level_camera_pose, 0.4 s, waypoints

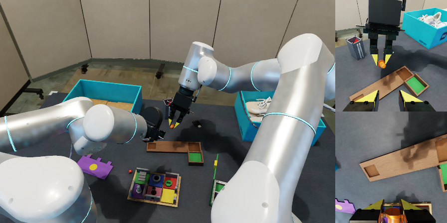R 53 754 760, -31 88 -36, 91 17 -38, 21. L -8 679 639, 43 67 61, 82 -1 -57, 27. Camera 911, 2 66 75, 100 -4 0
R513689440469588464591517462021 L498670410543567561582499443027

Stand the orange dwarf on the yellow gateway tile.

R508683424468583455583502445011 L498670410543567561582500443028
